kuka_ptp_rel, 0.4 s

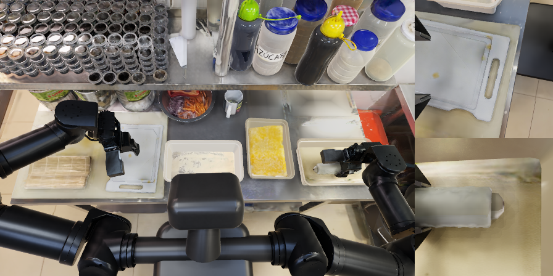R joints 40 -73 -27 -98 15 -1 76, 309 -561 39, 0 0 -100, 100 0 0, 43. L joints 37 113 29 -122 -4 -34 -67, 330 278 174, 0 0 -100, -18 98 0, 66. Camera -16 3 1067, 41 -2 -91, -1 -100 2

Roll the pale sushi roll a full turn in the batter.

R: PTP_REL {A1 -6.46, A2 -16.81, A3 16.57, A4 5.99, A5 -14.29, A6 2.01, A7 -11.19}
R: GRIP(37.4)
L: GRIP(66.8)
